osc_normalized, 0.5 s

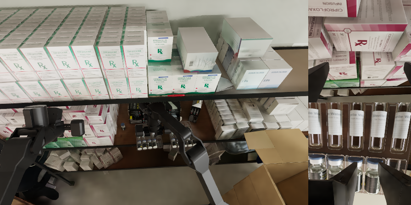R 392 -51 66, -3 8 -100, 10 -99 -8, 23. L 351 304 289, 76 -2 -65, -3 -100 -1, 86. Camera -44 -36 853, 66 -4 -75, -6 -100 0

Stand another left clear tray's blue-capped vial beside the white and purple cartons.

[-0.028, -0.050, -0.014, -0.037, 0.085, -0.037, 0.46, 0.000, 0.000, 0.000, 0.000, 0.000, 0.000, -1.00]
